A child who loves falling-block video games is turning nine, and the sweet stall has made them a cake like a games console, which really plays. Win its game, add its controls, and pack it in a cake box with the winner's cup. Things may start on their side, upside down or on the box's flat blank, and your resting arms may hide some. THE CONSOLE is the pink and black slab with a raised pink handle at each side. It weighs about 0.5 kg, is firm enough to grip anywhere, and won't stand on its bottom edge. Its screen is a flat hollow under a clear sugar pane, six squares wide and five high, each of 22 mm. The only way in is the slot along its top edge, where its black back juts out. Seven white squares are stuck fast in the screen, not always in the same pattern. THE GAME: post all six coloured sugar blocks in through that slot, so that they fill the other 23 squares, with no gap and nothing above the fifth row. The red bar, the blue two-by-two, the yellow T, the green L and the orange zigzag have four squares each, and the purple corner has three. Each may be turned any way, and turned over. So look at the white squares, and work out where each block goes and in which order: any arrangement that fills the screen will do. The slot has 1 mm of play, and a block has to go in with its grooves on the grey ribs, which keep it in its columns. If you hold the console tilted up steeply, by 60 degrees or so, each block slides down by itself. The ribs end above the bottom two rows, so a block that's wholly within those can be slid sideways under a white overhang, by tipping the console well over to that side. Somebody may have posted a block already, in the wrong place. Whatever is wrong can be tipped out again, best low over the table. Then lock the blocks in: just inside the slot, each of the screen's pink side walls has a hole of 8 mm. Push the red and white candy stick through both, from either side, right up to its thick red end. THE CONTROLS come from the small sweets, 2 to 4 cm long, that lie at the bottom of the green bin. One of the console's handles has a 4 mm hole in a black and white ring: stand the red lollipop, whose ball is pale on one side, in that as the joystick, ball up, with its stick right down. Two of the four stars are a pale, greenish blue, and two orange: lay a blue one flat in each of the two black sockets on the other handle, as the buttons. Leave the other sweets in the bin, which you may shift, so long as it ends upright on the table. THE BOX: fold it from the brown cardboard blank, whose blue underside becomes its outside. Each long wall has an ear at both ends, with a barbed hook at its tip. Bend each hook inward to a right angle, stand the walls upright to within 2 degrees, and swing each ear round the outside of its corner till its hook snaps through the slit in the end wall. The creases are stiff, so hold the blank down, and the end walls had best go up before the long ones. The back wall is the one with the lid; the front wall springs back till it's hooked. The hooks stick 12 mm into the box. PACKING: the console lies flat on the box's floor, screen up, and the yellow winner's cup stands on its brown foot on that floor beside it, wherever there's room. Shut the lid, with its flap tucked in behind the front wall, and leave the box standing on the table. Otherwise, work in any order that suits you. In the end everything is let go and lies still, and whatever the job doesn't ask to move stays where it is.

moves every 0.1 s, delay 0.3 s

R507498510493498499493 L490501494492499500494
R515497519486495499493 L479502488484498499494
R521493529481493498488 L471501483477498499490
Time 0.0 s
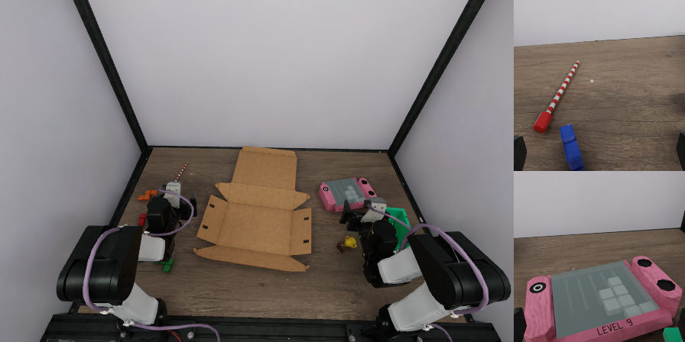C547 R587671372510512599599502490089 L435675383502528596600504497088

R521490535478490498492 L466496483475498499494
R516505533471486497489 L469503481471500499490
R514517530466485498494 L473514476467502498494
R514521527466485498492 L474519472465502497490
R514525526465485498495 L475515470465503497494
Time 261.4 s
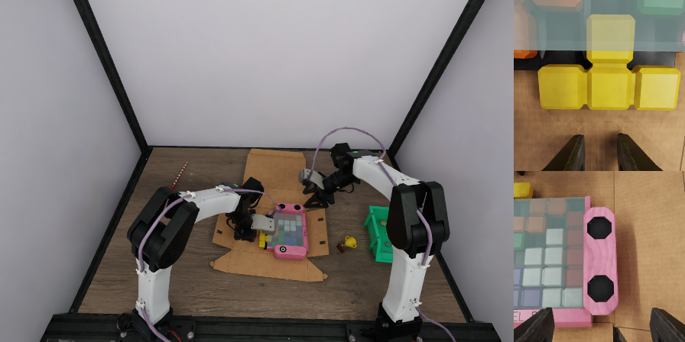C547 R542677379438579503509503600055 L497698353524597499496500400017

L498498498499500500495
L498498498
L498498498
L498498498
L498498498
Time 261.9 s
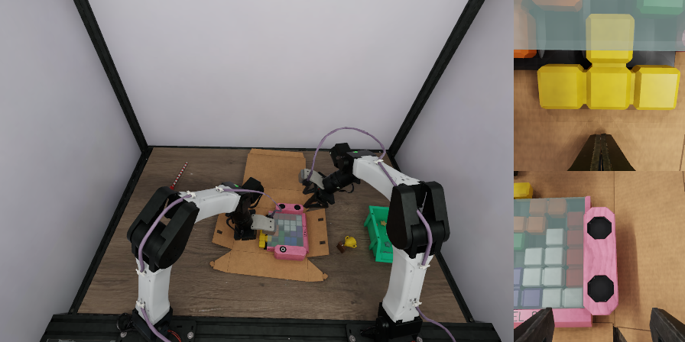C547 R542677379438579503509503600055 L497698352524597499496500400000

L504498497
L511498496499501500500
L517498496
L521498497
L524498499
L522500501
L518503502
L516504502
L516504502
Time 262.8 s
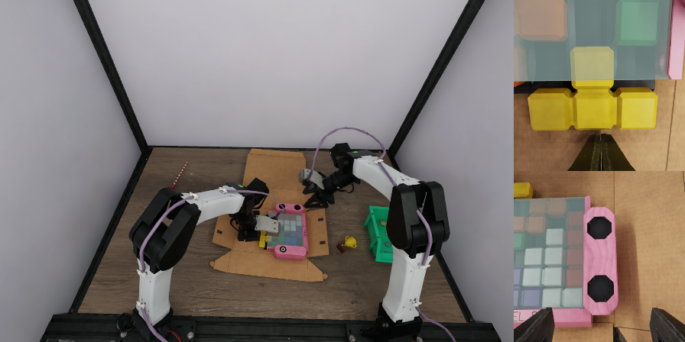C547 R542677379438579503509503600055 L500697351524597498493500400000

L516503502
L515503502
L512504502
L509504502
L507504502
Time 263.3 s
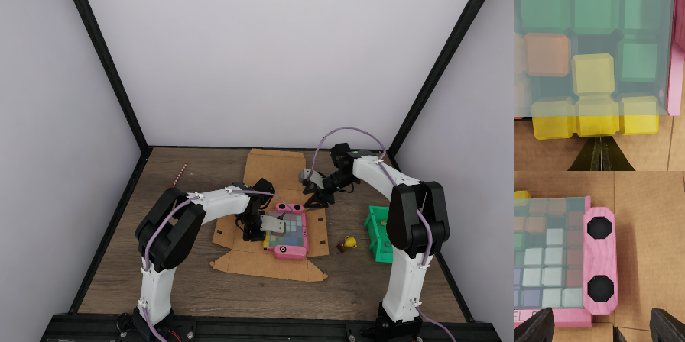C547 R542677379438579503509503600055 L504697350524597498494499400000

L506504503
L506504503
L506504503
L506504503
L506504503
L505504502
L504502501
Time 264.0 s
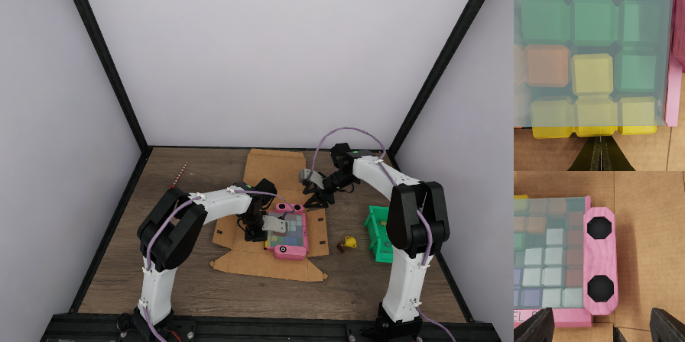C547 R542677379438579503509503600055 L505697350524597498494499400000

L502501501
L502501501
L502501501
L502501501
L502501501
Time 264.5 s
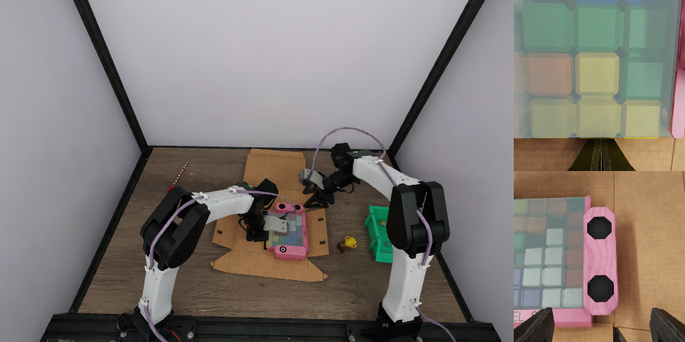C547 R542677379438579503509503600055 L506698350523597497495498400000

L502501502
L502500502
L501500502
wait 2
L495488503
L489476505501499500500
L476460506
L463447506501498499500
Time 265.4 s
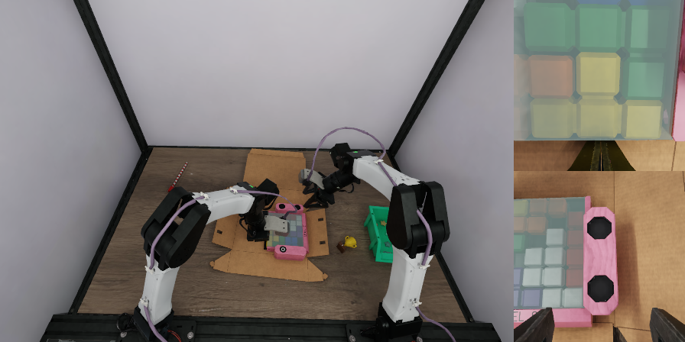C547 R542677379438579503509503600055 L507698351523597497495499400000

L455450514503494497507
L454459521505491495507
L459475522504489495507
L461489523503488494505
L463496523503487494505
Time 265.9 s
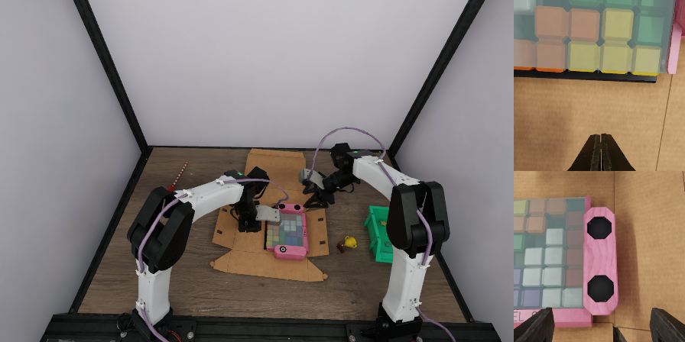C547 R542677379438579503509503600055 L498686355524597500501500400002

L466496523504487493500
L468493527506486492500
L469491530508485491500
L470491530508485490500
L469491531508484490507
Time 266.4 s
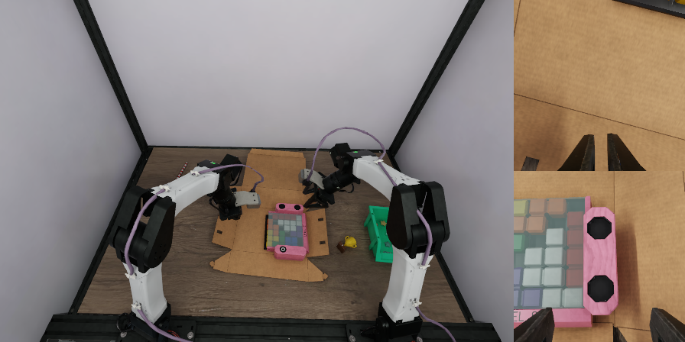C547 R542677379438579503509503600055 L483684365526596507520502402007

L469491532508484490507
L471491531508484491505
L470493532508483491500
L469494533507483491500
L470495533507484491500
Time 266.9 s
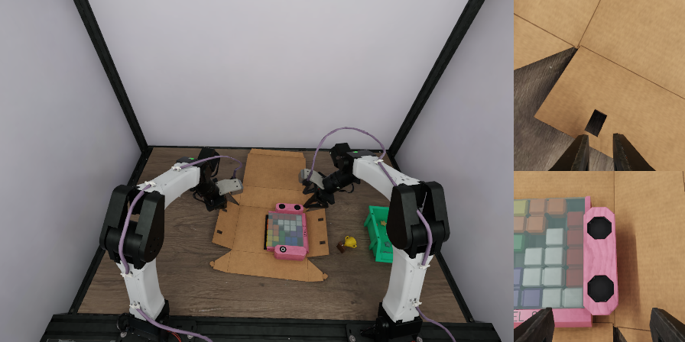C547 R542677379438579503509503600055 L470683377529594519540506408014

L468497535507483491507
L468496538508483491507
L470493540509483491505
L469490542510483492500
L468490543510483492500
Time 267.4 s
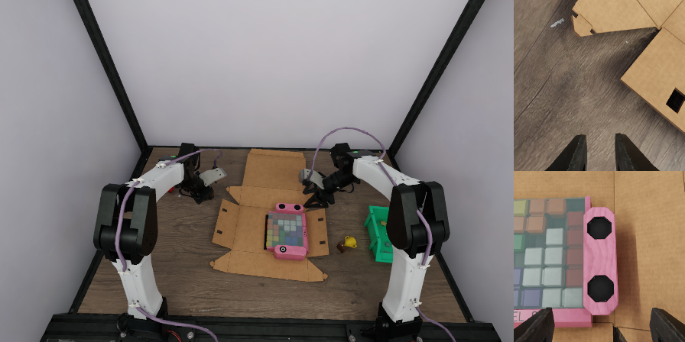C547 R542677379438579503509503600055 L458683387530591530559507420018

L468490542509483492500
L466491542509483492508
L465491541509482492508
L466490540510483492505
L465489540510483492500
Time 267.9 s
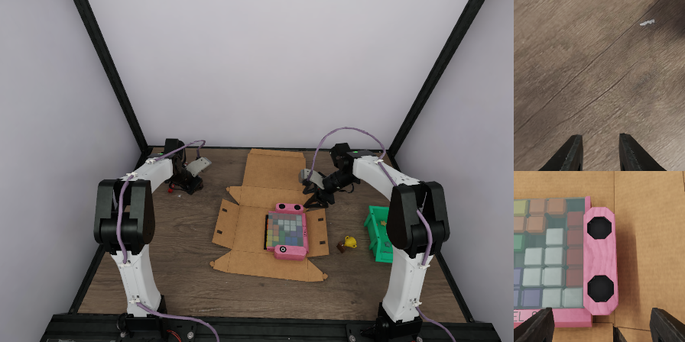C547 R542677379438579503509503600055 L446683399527587541576507435022

L464489541510482492500
L465488541510483493500
L465489540510483493507
L467490536510484494507
L469491532509486495505
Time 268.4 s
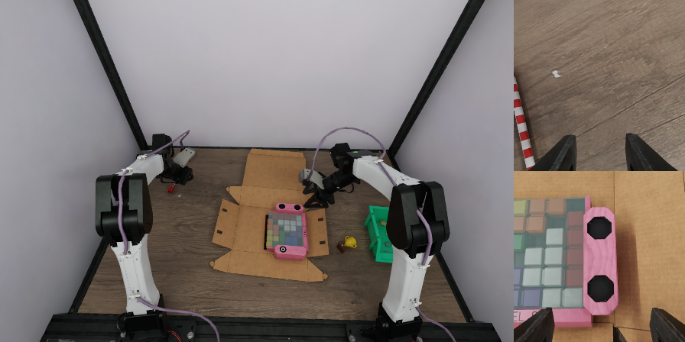C547 R542677379438579503509503600055 L434683412523583551588504453028

L472491528508488496500
L477490524508490497500
L482494519507492499500
L485498514507494500500
L487500512506496500500
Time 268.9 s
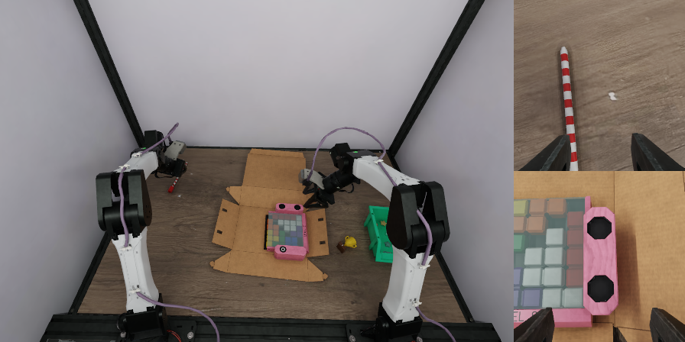C547 R542677379438579503509503600055 L425684422519579558595500469035

L487502511506497500500
L487504510505497501500
L487505509505497501500
L488505508505497501500
L489503507505497501500
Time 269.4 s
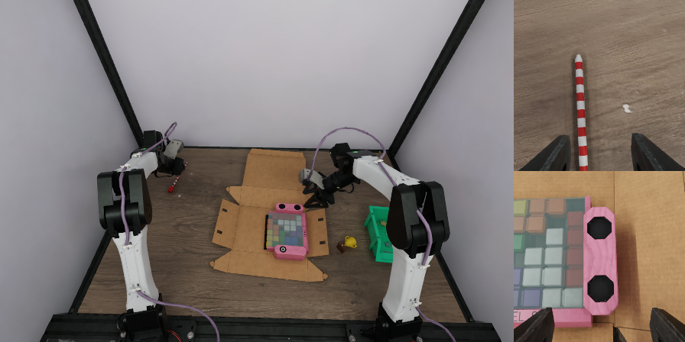C547 R542677379438579503509503600055 L423685424518578560596498473035

L489501505504497501500
L489502504504498501500
L490503502503498501500
L490503502503498501500
L490503502503498501500
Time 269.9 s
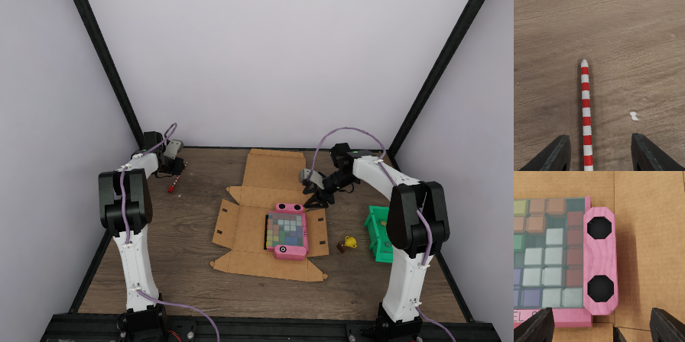C547 R542677379438579503509503600055 L422686426517577562597499475035

L490504501502498501500
L490504501
L490504501
L490504501
L490504501
L490503501
L490503501
L491503501
L494503500
L498501500
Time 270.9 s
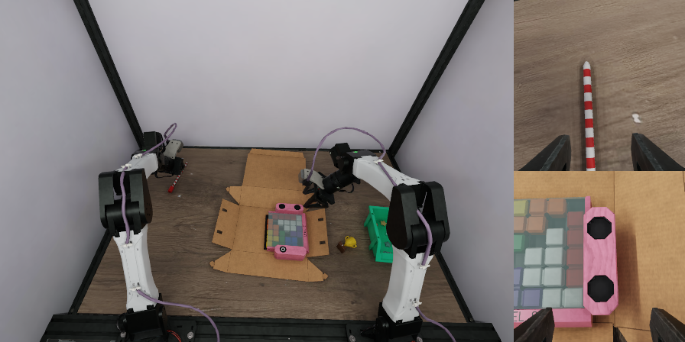C547 R542677379438579503509503600055 L422686427517576563597499475035

hold
hold
hold
hold
R492508500 L504508506501499500500
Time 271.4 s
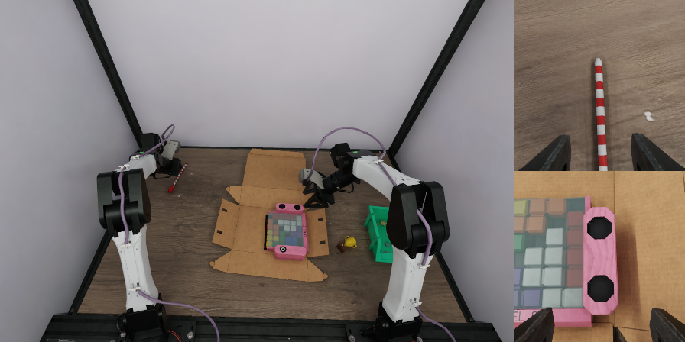C547 R542677379438579503509503600055 L419687427515576564597500477035

R484517501 L507515512
R478524501500499500500 L507521514501498500495
R478529501 L507523513501498500495
R483530503 L507515513
R488526504 L506505513503499500500
R492520504 L505501511503499500500
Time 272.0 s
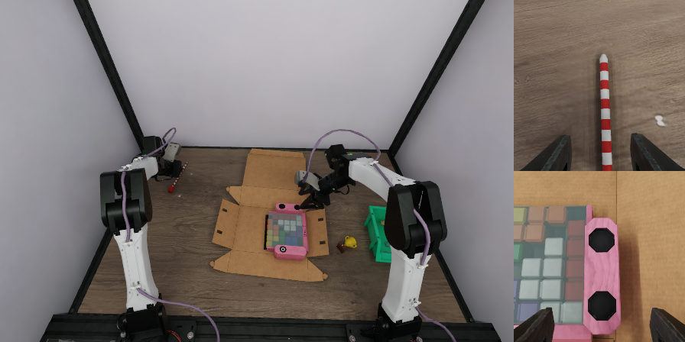C547 R537680379438578503507502600055 L419693428514576563598500479032

R494518503 L504501509
R496517502 L505501508
R497519502 L505500507
R498520501 L506501507
R497520501 L506503505
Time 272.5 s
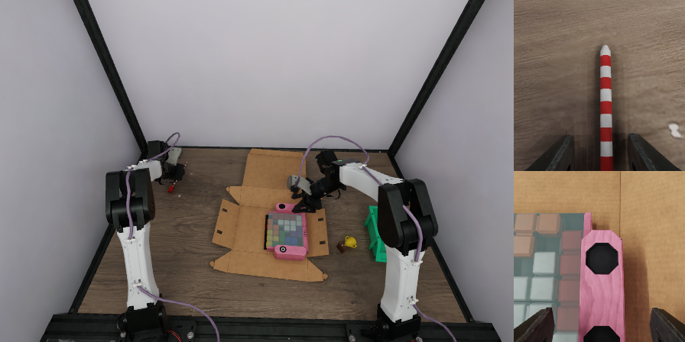C547 R533686380437578503506502600055 L419698430513576563598500481031

R498519500 L506505504
R498515500 L506504504
R500513500 L506503503
R500510500 L506503502
R501510499 L507503501
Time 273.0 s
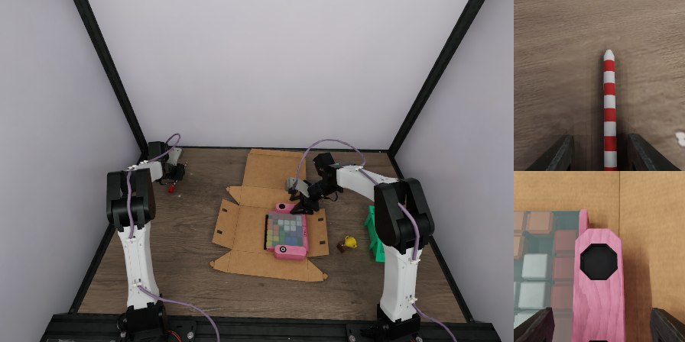C547 R532689380437578503507502600055 L419699431512575565598500481031

R501510499 L507503501
R501510499 L507503501
R501510499 L507503500
R501510498 L507503500
R501510499 L507503500
R501510498 L507503500
R501508499 L507503500
R501507499 L506503500
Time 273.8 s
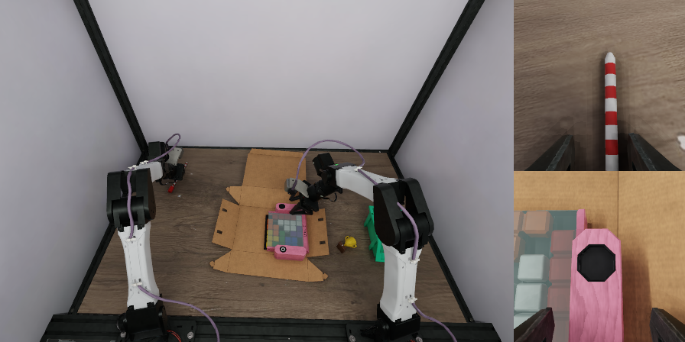C547 R531690380437578503507502600055 L419699431512575566598501481031

R500507499 L504503500
R500507499 L501503500
R500507499 L500503499
R501506499 L500503499
R501507499 L500503499
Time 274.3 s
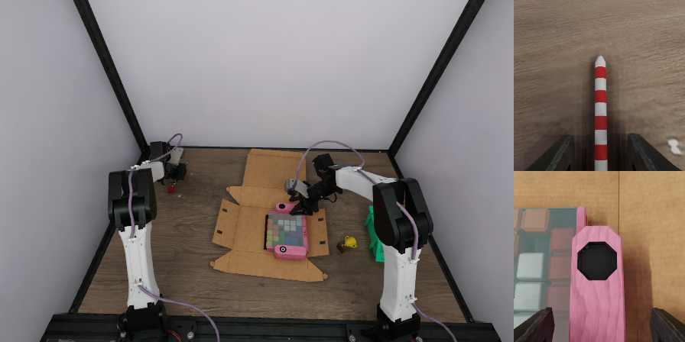C547 R531690380437578503507502600055 L421699432513574566598501480031

R501506499 L500503499
R501505499 L500503499
R500504499 L500503499
R500504499 L500503499
R500504499 L500503499
R501504499 L500503499
R501504499 L500503499
R501504499 L500503499
R500503499 L500502499
R500503499 L500502499
R500503500500500499460 L500502499499500500470
R501503500500499499460 L500502499499500500469
R501502500500500500460 L500502498499500500483
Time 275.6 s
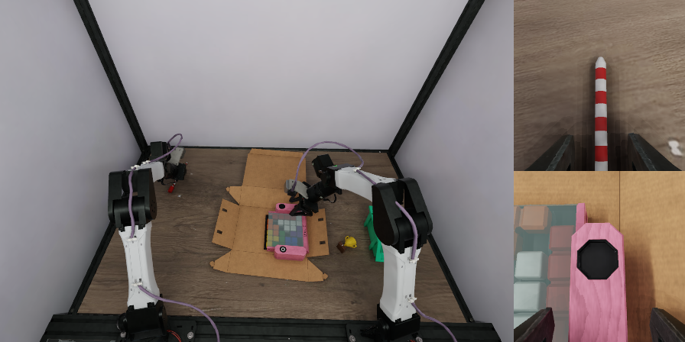C547 R532691380438578503507502600055 L421699432513574566598501480031

R501502501500500500471 L501503497499500499495
R501502500500500500471 L501502498499500499495
R501502500500500499471 L501503497499500499495
R501489500 L501489497
R501475501 L501476497
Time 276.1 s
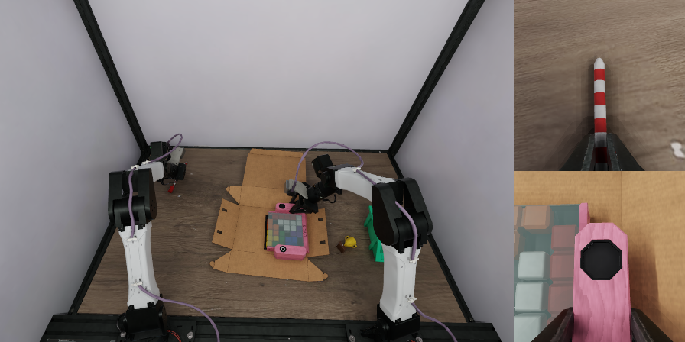C547 R531691380438578502507503600030 L421699432512574566598501481006

R501459501 L501460498
R500443502 L501444498
R498433501 L501432499
R495426499501499506490 L500423502503501500495
R494436496501499507490 L500429502506501501495
R494447494501499508490 L500438502507501501495
R493456492501499508490 L501451500507501501495
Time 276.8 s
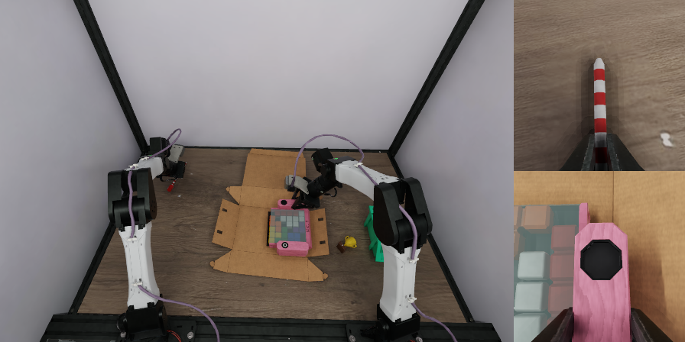C547 R533686382444583503508503600030 L421696431513578561598499481006

R493458493502499508490 L501458501506501501495
R492457496503499509490 L501460503507501501495
R492457497504499509490 L500458504507501501495
R492457498504499509490 L500457505508501501495
R492457498504499509490 L499457505508501501495
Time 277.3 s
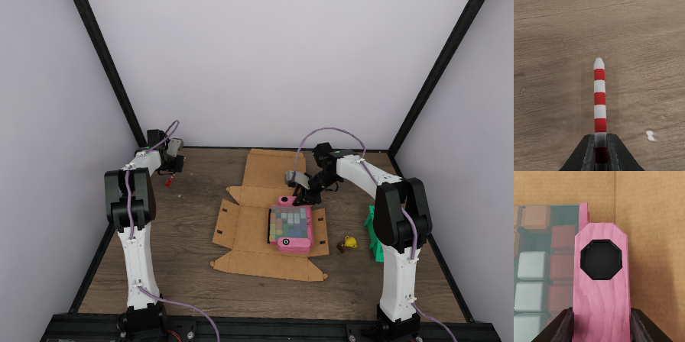C547 R533682381445583500508505600030 L421689430513579560598498481006

R492457498504499509490 L500457506509501501495
R492457498504499509490 L500457507509501501495
R491457498504499509490 L500457507509501501495
R491457498504499509490 L500457507509501501495
R491458498505499509490 L500457507509501501495
R491460498504499509490 L500456507509501501495
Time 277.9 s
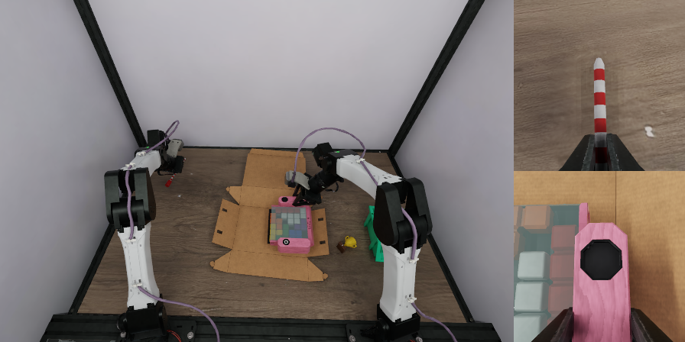C547 R533682381445583500508505600030 L421689430513580559598498481006

R492462498504499509490 L500458506509501501495
R492463498504499509490 L500463505508501501495
R492464499504499509490 L501473504506501501495
R491464498504499509490 L501481503504501501495
R491464498504499509490 L501484503504501501495
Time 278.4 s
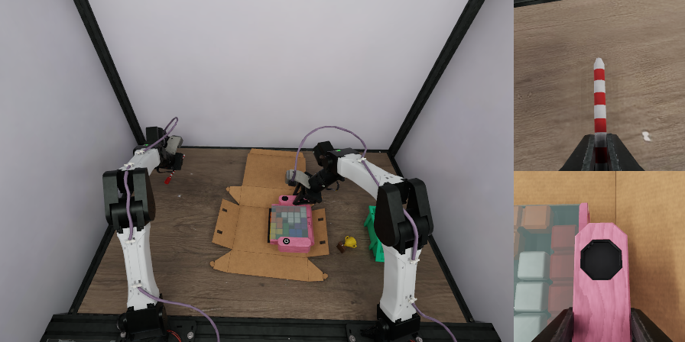C547 R533680381445583500508505600030 L421684431513578562598499481006

R491464498504499509490 L500484503504501501495
R491464498504499509490 L500484503504501501495
R491464498504499509490 L500484503504501501495
R491466498504499508490 L500484503504501501495
R491473499502499508490 L500484503504501500495
R492484499500499507490 L500484503504501500495
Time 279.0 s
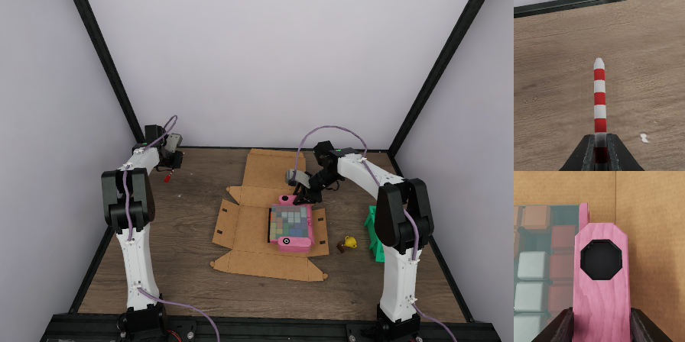C547 R533679381444583501508504600030 L421683431513577563598499481006

R493496499498499505490 L500485503503501500495
R494501498497499504490 L501487503503501500495
R494501498497499504490 L501488502
R495501499498499504490 L502492500
R495501500498499504490 L501492500
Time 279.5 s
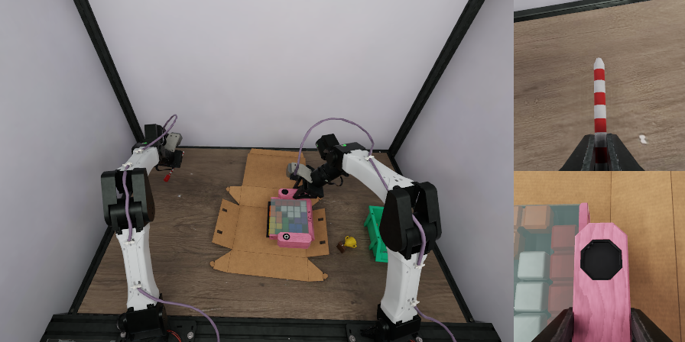C547 R532671380441581504507500600030 L421681431513576564598499481006

R494501500498499504490 L501492500
R494501500498499504490 L501492500
R496497502500502510490 L502492500
R498492503502505515490 L501492500
R499489503504508520490 L501493500
R500487503504510523490 L501495500
R497484506505510525490 L501496500
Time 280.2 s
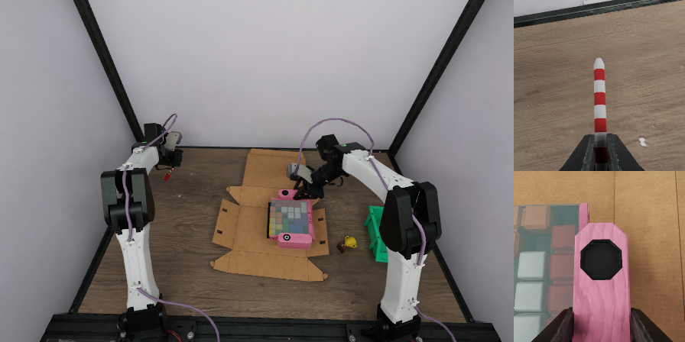C547 R532671380440580504507501600030 L421680432513576564598500481006

R494483509506510527490 L501496500
R493483510507509528490 L501496500
R494481510507509528490 L501496500
R495478511508509528490 L501496500
R495475512510509529490 L500497500
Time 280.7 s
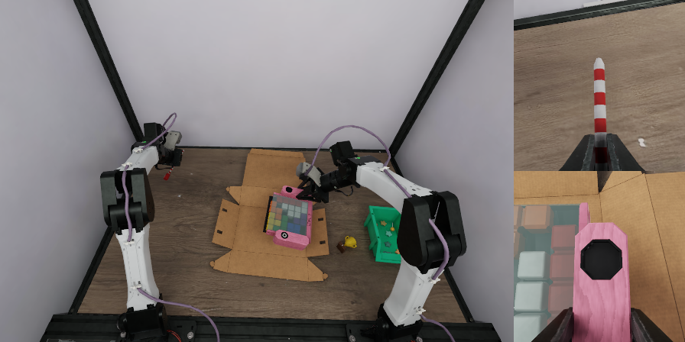C547 R535668379428567516520497598030 L421680432513575564598500480006

R495473512511508529490
R495471512512508529490
R496469513512508528490
R498466513513508528490
R500464512514509528490
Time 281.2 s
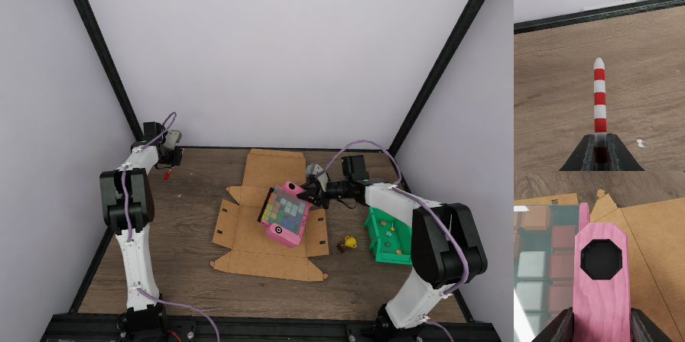C547 R535666379417547531534499594030 L421679432513575565598500480006

R502461512516509527490
R502460510517510527490
R502461509517510527490
R503465509516511527490 L507501488499502499495
R504471510515513527490 L514501476499503498495
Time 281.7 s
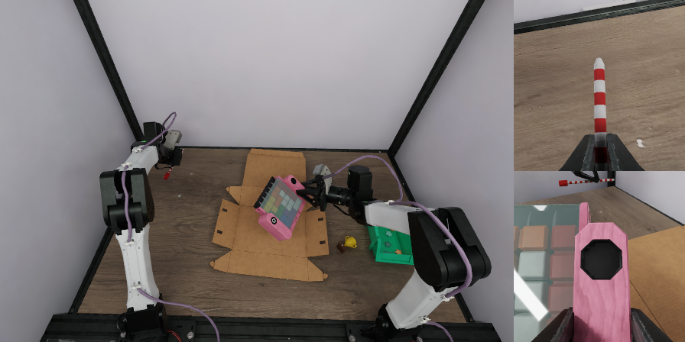C547 R535661380413523542544503590030 L421679432514575565598500480006

R506478510512512521490 L521502463498505497495
R507480510510512516490 L523500460499506497495
R508480510510511512490 L525500462501507496495
R509483510509511510490 L526503463501507496495
R509489510507511508490 L526507461500507495495
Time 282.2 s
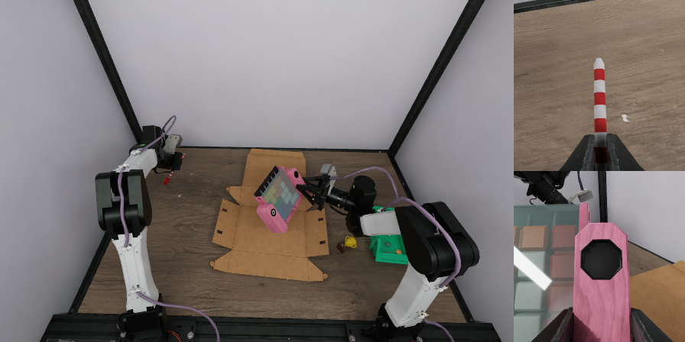C547 R534655380412501548548505588030 L424678424516576562598497478006

R509493511505511507490 L526508462499507495495
R509496511504511506490 L519507474499505497495
R509497511504511506490 L519507474499505497495
R509497511504511506490 L520508471499505496495
R509497511504511506490 L523512460497506495495
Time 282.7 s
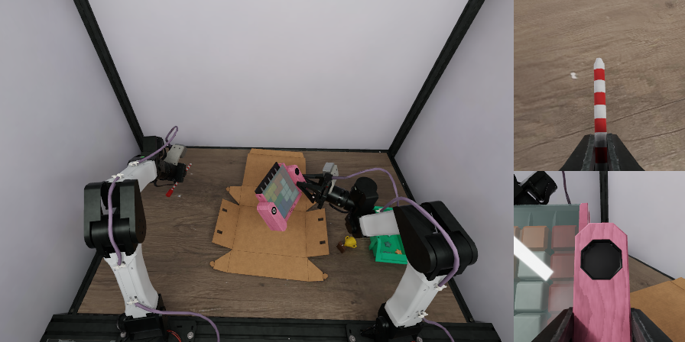C547 R534651380412495547547503588030 L433677408525576560595492471006

R509497511504511506490 L519510470498505496495
R511500512502511503490 L519507472499505496495
R513502513500512498490 L520509470499505496495
R514500513499512494490 L524514460497506496495
R513496512502511495490 L519512469497505496495
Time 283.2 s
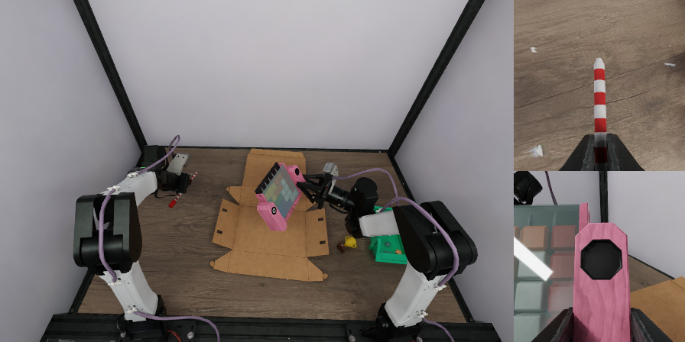C547 R534652380412496548548505588030 L439675396531575559593489465006

R511490510504510493490 L519509470497505496495
R511487510505509491490 L519511469497505496495
R511489510504508489490 L524516458495506495495
R509484511507507491490 L519514467495505496495
R508483512507506491490 L520512468496505495495
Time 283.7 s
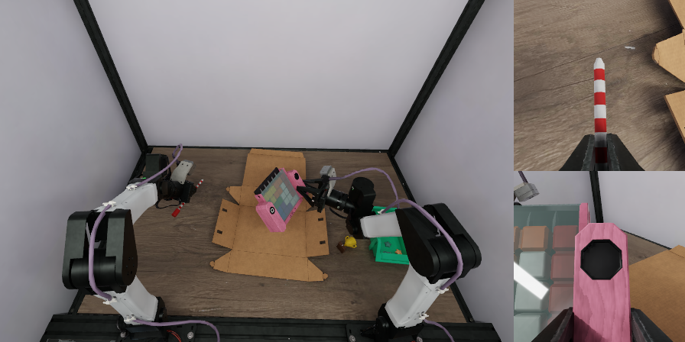C547 R535659380414508551552513585030 L446674385537573557590486459006

R506481514508505490490 L520513466495504495495
R505480514507504488490 L524518455493505495495
R504475514510503491490 L519515465493504496495
R504475513510502491490 L518513466493504495495
R505478512508502490490 L518517464491503494495
